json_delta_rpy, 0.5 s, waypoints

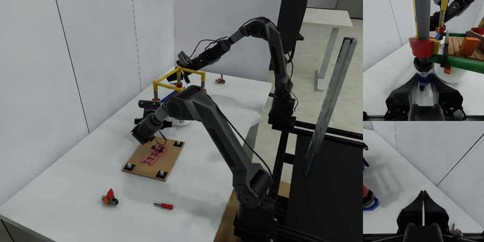R 503 -224 105, 74 50 -45, 65 -70 31, 0. L 441 20 41, 24 -91 -33, -97 -26 0, 28. Camera -31 842 643, 34 -77 -55, -91 -41 0

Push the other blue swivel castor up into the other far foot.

{"right": {"position": {"x": 52.3, "y": 1.0, "z": 55.9}, "rotation": {"roll": -3.9, "pitch": -7.2, "yaw": -13.1}}, "left": {"position": {"x": 1.1, "y": 0.7, "z": 2.8}, "rotation": {"roll": 0.2, "pitch": -0.3, "yaw": 0.1}, "grip": 0.17}}
